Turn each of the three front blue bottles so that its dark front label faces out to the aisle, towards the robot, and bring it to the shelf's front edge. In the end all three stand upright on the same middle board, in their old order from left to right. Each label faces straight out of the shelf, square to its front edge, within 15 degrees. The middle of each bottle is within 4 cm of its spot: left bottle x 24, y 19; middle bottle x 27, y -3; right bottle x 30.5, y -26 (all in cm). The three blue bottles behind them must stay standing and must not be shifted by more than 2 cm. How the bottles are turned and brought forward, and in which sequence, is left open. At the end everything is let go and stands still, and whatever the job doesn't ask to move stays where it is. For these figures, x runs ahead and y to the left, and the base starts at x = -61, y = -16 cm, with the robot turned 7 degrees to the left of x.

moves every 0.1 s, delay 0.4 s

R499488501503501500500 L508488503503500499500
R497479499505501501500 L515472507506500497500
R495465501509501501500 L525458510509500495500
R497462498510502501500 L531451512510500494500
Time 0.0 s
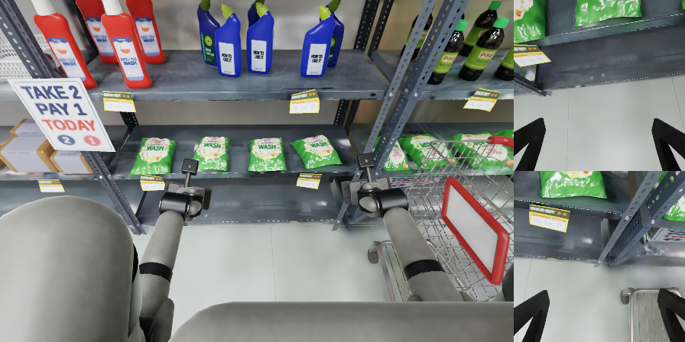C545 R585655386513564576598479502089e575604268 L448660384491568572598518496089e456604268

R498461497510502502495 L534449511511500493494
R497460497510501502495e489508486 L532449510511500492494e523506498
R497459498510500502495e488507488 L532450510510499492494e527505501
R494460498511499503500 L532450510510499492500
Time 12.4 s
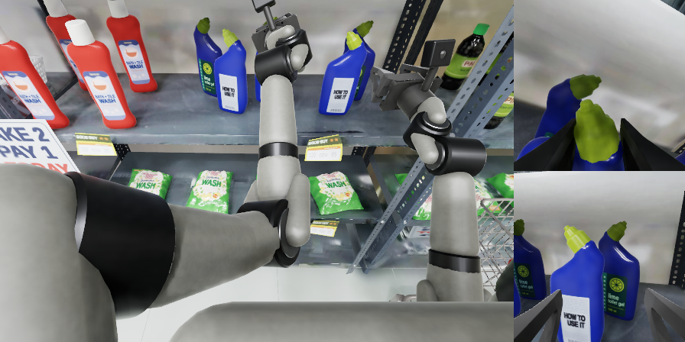C546 R568560388482486597598499518068e567606264 L508550420507504600591459495036e499578294

L510506479499519500490e473513498
L509506480499519502490
L508504481499518501490
L508501482499518500490
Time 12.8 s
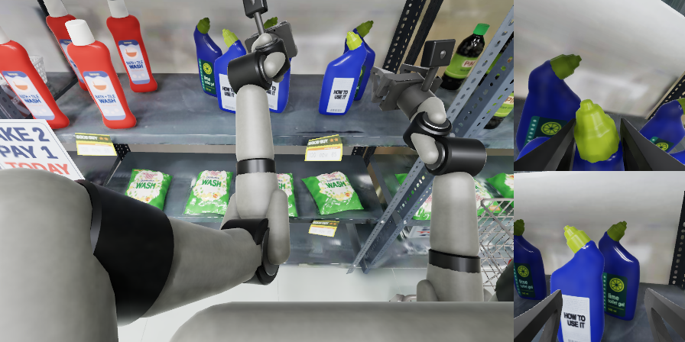C546 R568560388482486597598499518068e567606264 L511552413532504595587459472036e492585292

L507502484499519500490
L505503486500517501490
L500503492500510501490
L500505494498512500490
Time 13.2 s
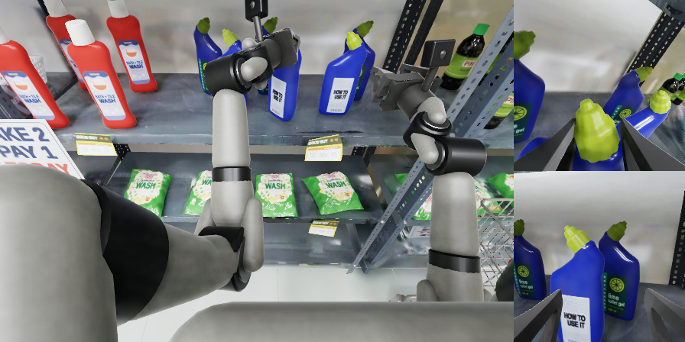C546 R568560388482486597598499518068e567606264 L517553404557505582576459449036e483589291

L501505494498516500490
L498504497499510501490
L495502499499510501490
L495502499499516499490
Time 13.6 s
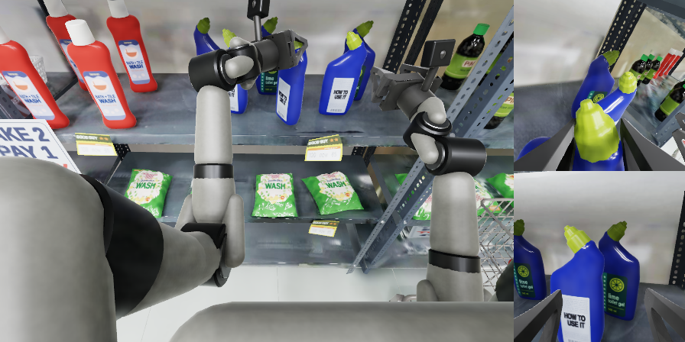C546 R568560388482486597598499518068e567606264 L521552399574504567563459433036e476588293

L492502500499518500490
L490501502499517500490
L491498501500517500490
L491496501500517500490
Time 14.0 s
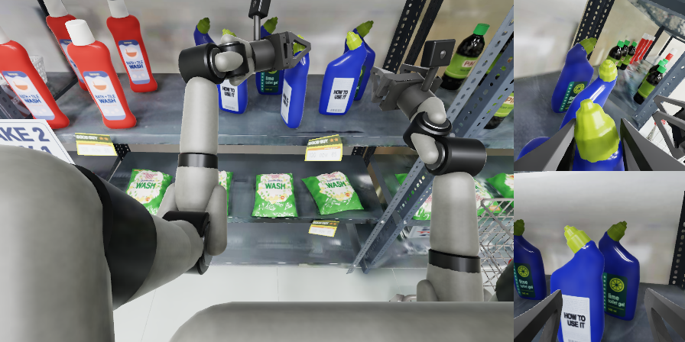C546 R568560388482486597598499518068e567606264 L523553396586505550548459422036e469584296

L492499501500516500490
L492501502500515500490
L492504503500508500490
L491504504
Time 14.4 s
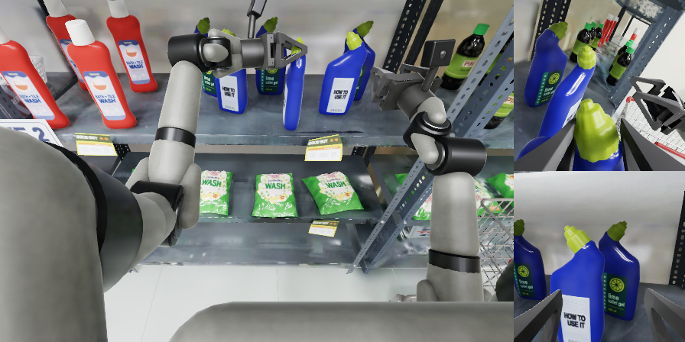C546 R568560388482486597598499518068e567606264 L522554396597505525525458412036e460574301

L492505503499500499490
L493505503
L493505503
L493505503
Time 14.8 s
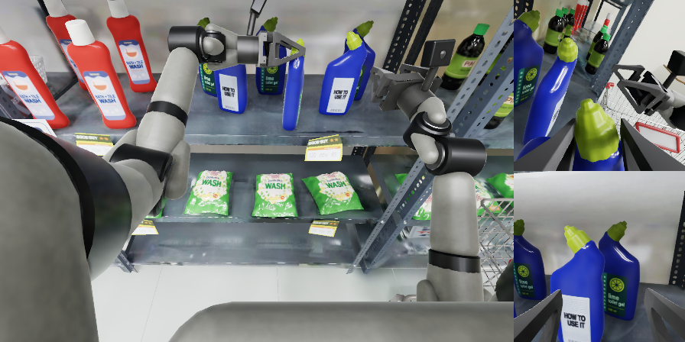C546 R568560388482486597598499518068e567606264 L522555395600505507508460409036e457563306

L493505503
L494505503
L494505503
L494504502
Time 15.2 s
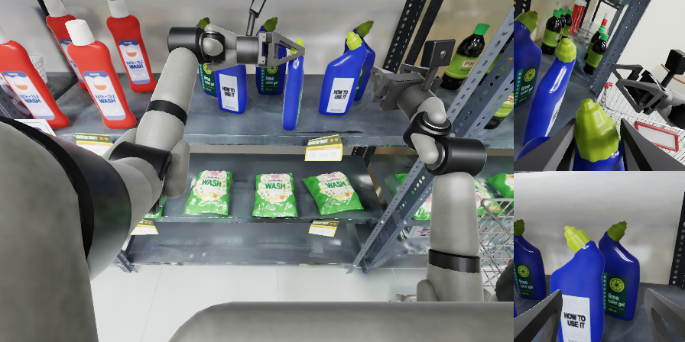C546 R568560388482486597598499518068e567606264 L521555395600504506507460409036e457562306

L496503501
L498504501
L498503501
L499501501
L499501501500499500522
L499501500500500500522
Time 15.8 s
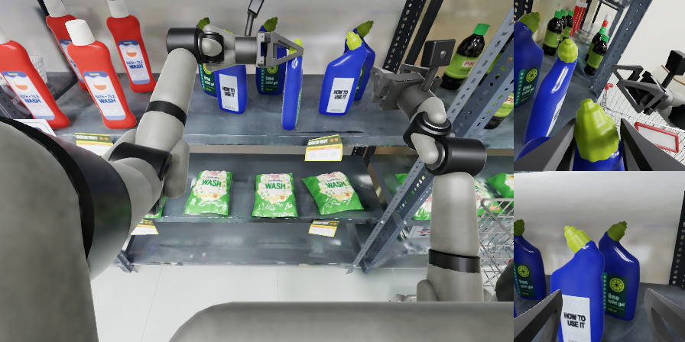C546 R568560388482486597598499518068e567606264 L521555395600504506507460409036e457562306

L499501500500500500520
L501500500500500500505
hold
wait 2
L493497499500496500517
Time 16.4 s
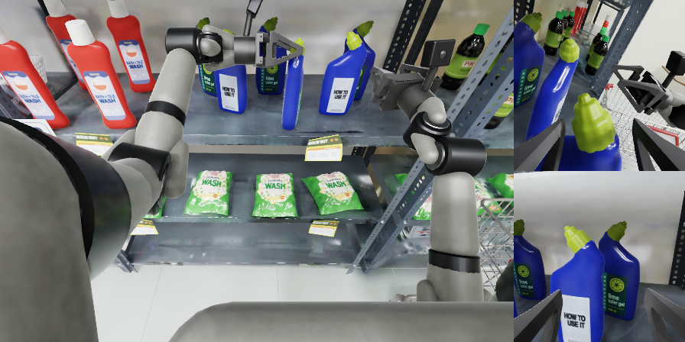C546 R568560388482486597598499518068e567606264 L520555396600503507508460409056e457563306

L485494498500491499517
L484496499501485497510
L488503499502482497500
L495507496503482497500
L499504496504483497500
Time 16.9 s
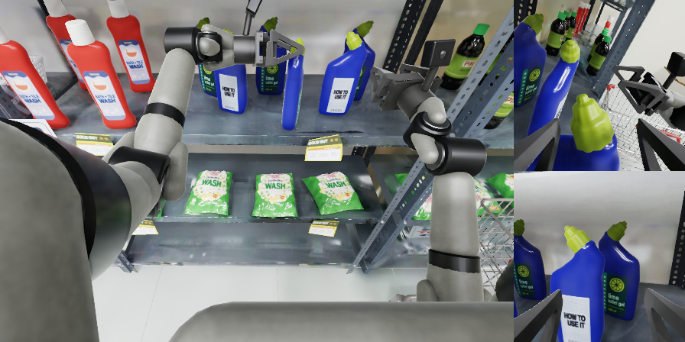C546 R568560388482486597598499518068e567606264 L519553395599503510511460409068e456566304

L501502496504483498500
L501502497505482498500
L502503497505482499500
L503503497505482499500
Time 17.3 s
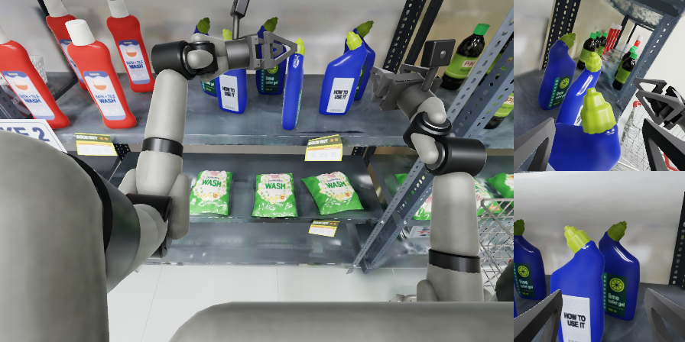C546 R568560388482486597598499518068e567606264 L514553395592499538535465413073e458581296

L501500498506482500500
L502500497506482501500
L501500498506482502500
L501500498507482502500
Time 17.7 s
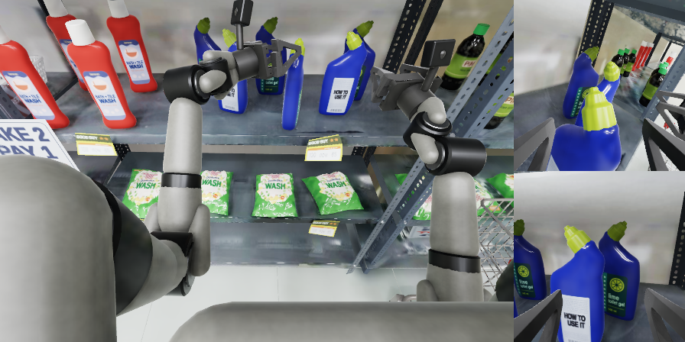C546 R568560388482486597598499518068e567606264 L514553394581495558554470422073e465591289

L500500498507482503500
L501501498506483503500
L500499498507483504500
L501499498507483505500
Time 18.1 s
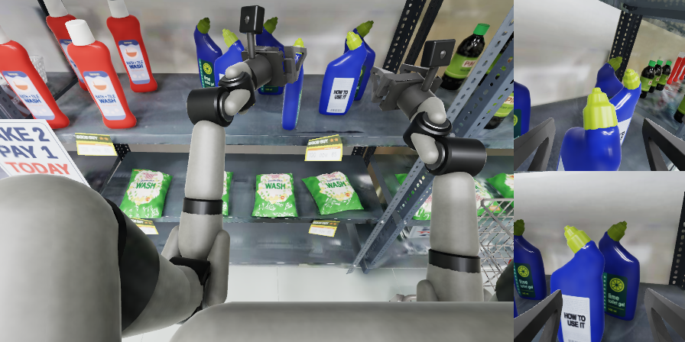C546 R568560388482486597598499518068e567606264 L515553393564492576574479436073e471598282

L501500499506483506500
L501500499505483506500
L502501500505483507500
L502499500505483508500
